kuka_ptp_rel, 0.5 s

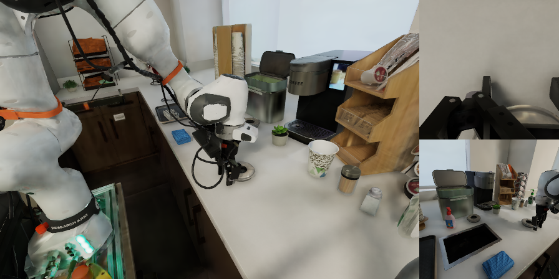R joints -26 9 19 -139 -5 142 -2, 452 -54 13, -13 1 -99, 4 100 1, 60. Camera 202 -547 484, 34 80 -49, 90 -43 -9

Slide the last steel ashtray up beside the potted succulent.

PTP_REL {A1 0.74, A2 2.72, A3 -0.37, A4 3.79, A5 -1.17, A6 -1.03, A7 1.02}
